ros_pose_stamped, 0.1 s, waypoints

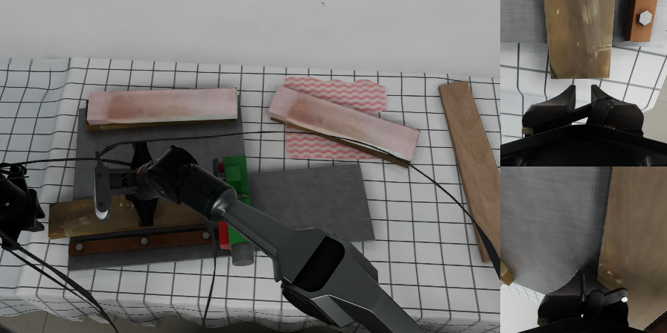R 326 259 40, 22 52 -83, -92 -17 -35, 0. L 246 413 49, -1 -9 -100, -98 -20 2, 16. Camera -12 -8 876, 43 6 -90, 8 -100 -2
right_pose: {position: {x: 0.3260, y: 0.2586, z: 0.0401}, orientation: {x: -0.761, y: 0.579, z: 0.073, w: 0.283}}
right_gripper: {position: 0.0000}
left_pose: {position: {x: 0.2463, y: 0.4134, z: 0.0494}, orientation: {x: 0.774, y: -0.631, z: 0.027, w: 0.037}}
left_gripper: {position: 0.0165}

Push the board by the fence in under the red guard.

right_pose: {position: {x: 0.3000, y: 0.2551, z: 0.0391}, orientation: {x: -0.760, y: 0.581, z: 0.076, w: 0.280}}
right_gripper: {position: 0.0004}
left_pose: {position: {x: 0.2463, y: 0.3999, z: 0.0451}, orientation: {x: 0.772, y: -0.633, z: 0.035, w: 0.033}}
left_gripper: {position: 0.0160}
